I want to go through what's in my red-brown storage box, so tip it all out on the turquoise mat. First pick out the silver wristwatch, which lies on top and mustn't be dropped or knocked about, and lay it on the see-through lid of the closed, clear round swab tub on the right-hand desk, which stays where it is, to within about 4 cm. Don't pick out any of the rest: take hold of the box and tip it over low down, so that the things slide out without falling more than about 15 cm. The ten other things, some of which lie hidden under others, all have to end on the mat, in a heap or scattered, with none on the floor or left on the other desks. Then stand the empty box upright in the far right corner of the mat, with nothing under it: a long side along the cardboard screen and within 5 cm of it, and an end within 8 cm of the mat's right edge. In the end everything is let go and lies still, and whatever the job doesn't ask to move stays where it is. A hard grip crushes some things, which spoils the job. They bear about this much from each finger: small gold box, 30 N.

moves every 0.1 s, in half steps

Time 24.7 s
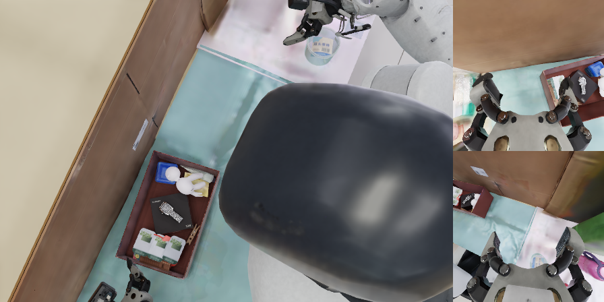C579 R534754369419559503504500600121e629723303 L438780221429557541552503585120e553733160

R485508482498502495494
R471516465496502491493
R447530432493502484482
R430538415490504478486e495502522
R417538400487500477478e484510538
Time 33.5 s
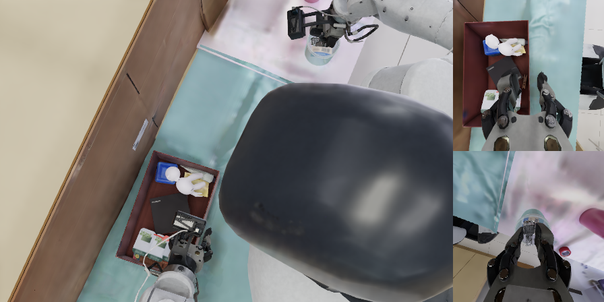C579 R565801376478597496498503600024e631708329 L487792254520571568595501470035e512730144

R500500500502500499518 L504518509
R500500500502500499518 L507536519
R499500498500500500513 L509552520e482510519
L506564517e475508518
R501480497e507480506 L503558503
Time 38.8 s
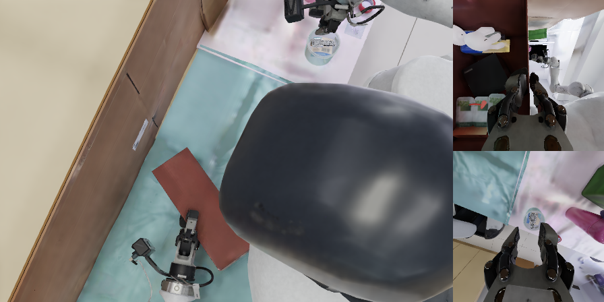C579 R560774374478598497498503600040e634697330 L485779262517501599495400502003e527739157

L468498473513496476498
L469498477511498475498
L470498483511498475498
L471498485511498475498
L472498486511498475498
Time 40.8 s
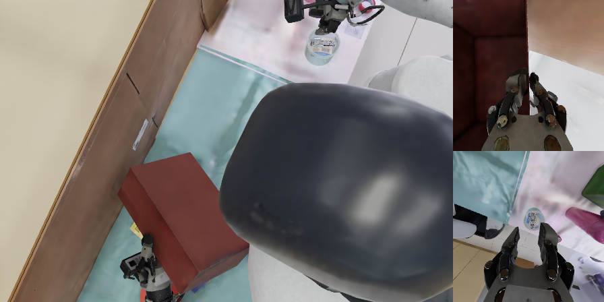C579 R560774374478598497498503600040e634697330 L463768250490462592431437466003e519740161

L505504498e493496490
L507506497
L504504498
L503504497
L503504497
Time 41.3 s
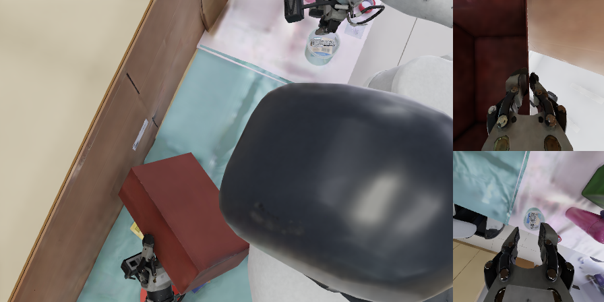C579 R560774374478598497498503600040e634697330 L464769250490462592430437466003e518740161

hold
hold
hold
hold
L508482512497502508498
L515466524494506516498
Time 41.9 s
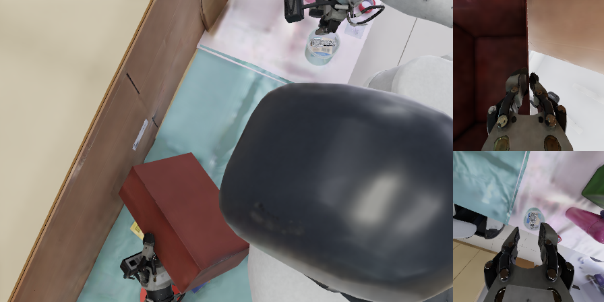C579 R560774374478598497498503600040e634697330 L465767251493463593433433468003e518739159

L533444542492512526498
L545434556490514531498
L551442564490516535498
L552464566488518536498
L549476568490518535498
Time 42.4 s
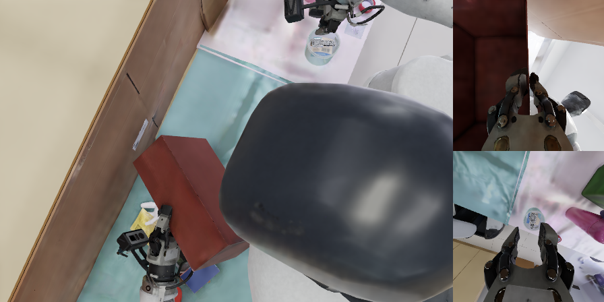C579 R560774374478598497498503600040e634697330 L475757264512474596450415484003e516737155

L547478569492518536498
L547484569492520536498
L544486568492520536498
L543490566495518537498
L545494565497518537498
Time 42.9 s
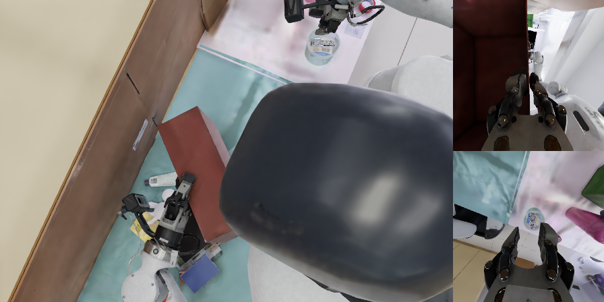C579 R560774374478598497498503600040e634697330 L487756282537493593483402499003e507738162

L545496565497520537498
L544498563495520537498
L543488560495518537498e477506546
L545476556497518537498e479504545
L547470555499518536498
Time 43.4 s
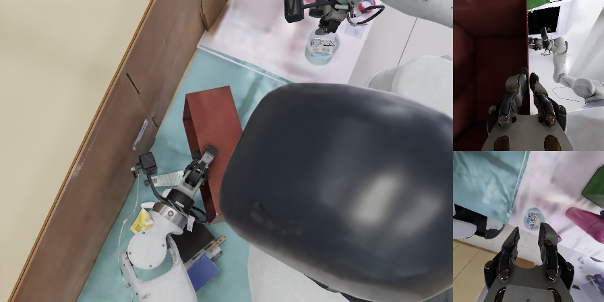C579 R560774374478598497498503600040e634697330 L498756296551514585517402506003e500739172

L546476554498518538498
L547482549498518538498
L548486546498518538498
L548496542498520538498
L546502538500520538498
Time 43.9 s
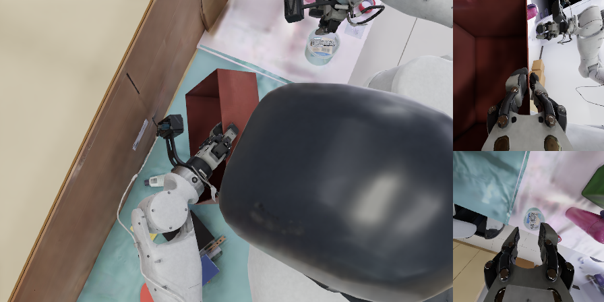C579 R560774374478598497498503600040e634697330 L509756307555537575551414504003e492738183

L542512534500518538498
L538520531500518538498
L535528528502518539498
L530534528504518538498e497494541
L526542523506520537498e500496538
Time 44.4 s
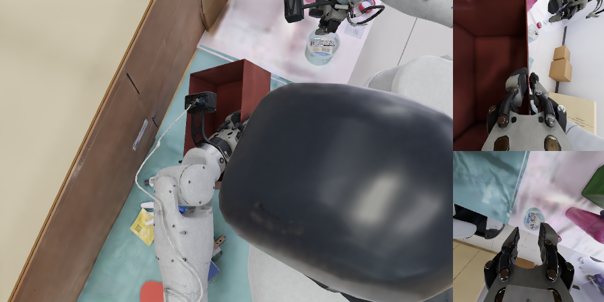C579 R560774374478598497498503600040e634697330 L517764313551555566578437493003e488735193

L523546522506520537498
L514552520506518537498
L510556522508518536498
L503562521508518536498
L498564521510520535498
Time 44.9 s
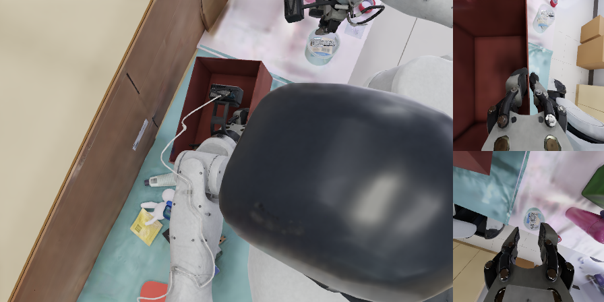C579 R560774374478598497498503600040e634697330 L519779318540567562591467476003e487733201

L492566521511520534498
L487568519511518534498
L484572518511516533498
L481574522511516530498e514500526
L480572518509512520498e520502528
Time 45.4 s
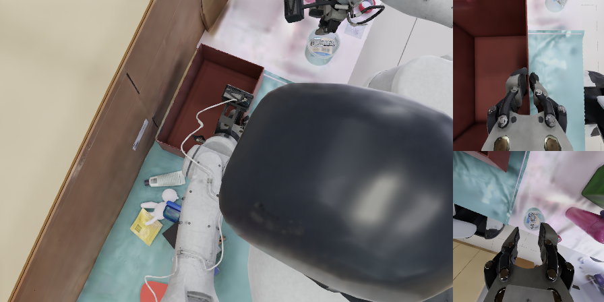C579 R560774374478598497498503600040e634697330 L514796323530571564592497460003e487732206

L484570514504506509498
L493556508
L498540505
L502518505
L505506502
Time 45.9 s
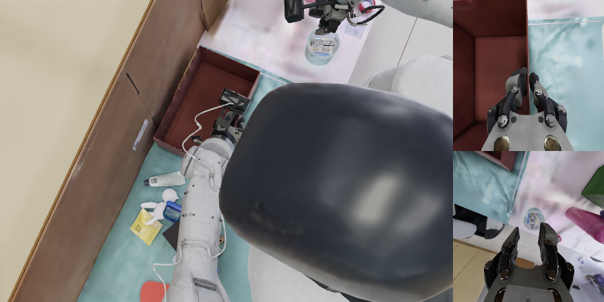C579 R560774374478598497498503600040e634697330 L511807325529571565591501458003e491732212

L505504498
L505504498
L505504498
L505504498
L505504498
L505504498
L505504498
L505504498
L505504498
L505504498
L505504498
L505504498500500500532
L505504498500500500532
L504502498500500500523
L501498502500500500505
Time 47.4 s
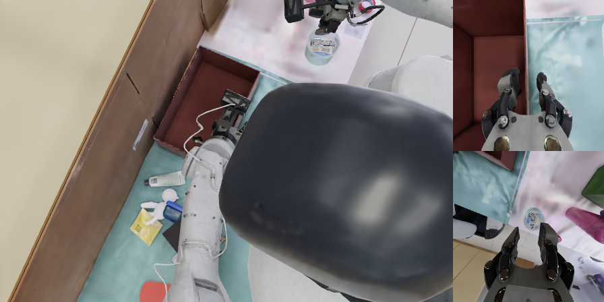C579 R560774374478598497498503600040e634697330 L512808325529571564591501458033e491732211

hold
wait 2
L501476502
L501454502
L488432488503498501500
L477422473503496501500
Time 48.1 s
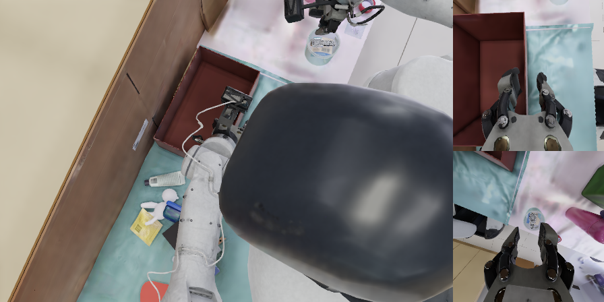C579 R560774374478598497498503600040e634697330 L512798323528571564591501459033e488732206

L465414452501492502500
L456410439501490502500
L450418424503488501500
L444428416503486501500e484496397
L442442408500484500500e495494392
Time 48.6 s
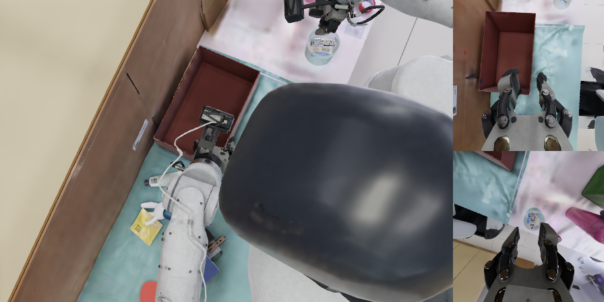C579 R560774374478598497498503600040e634697330 L500779305521571567595502469033e480730184

L443448405502482499500
L439458400502482499500
L436466398500480500500
L434470398498478501500
L436472398500480500500
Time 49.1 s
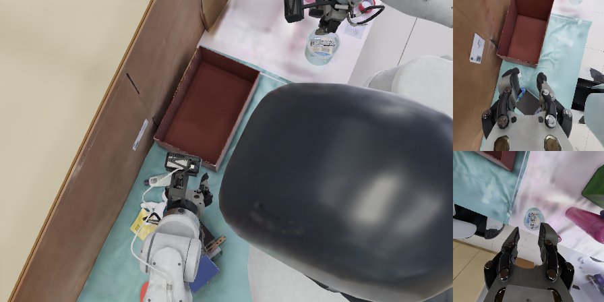C579 R560774374478598497498503600040e634697330 L484769279510571570599501486033e480721157

L436474398500480500500e526450398
L432478395498478501500e530442403
L439476400498480501500
L438478403499480503500
L453484427499484503500
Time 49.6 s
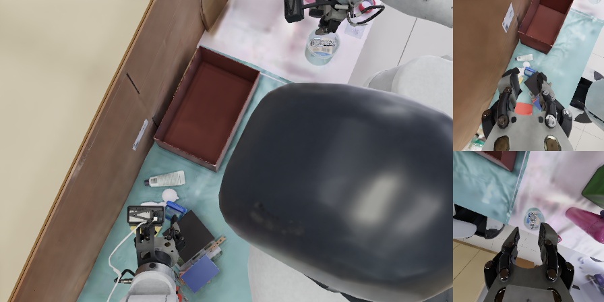C579 R560774374478598497498503600040e634697330 L470763257498570571600501502033e485706136

L467492447498490501500
L487494475
L492500488
hold
hold
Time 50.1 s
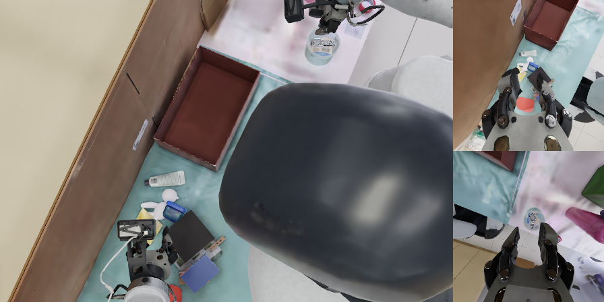C579 R560774374478598497498503600040e634697330 L466761251495570571600501506033e487700131

hold
hold
hold
hold
hold
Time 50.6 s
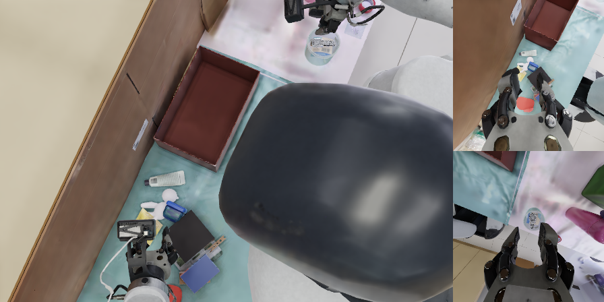C579 R560774374478598497498503600040e634697330 L466761250495571571600501506033e487700131

hold
hold
hold
hold
hold
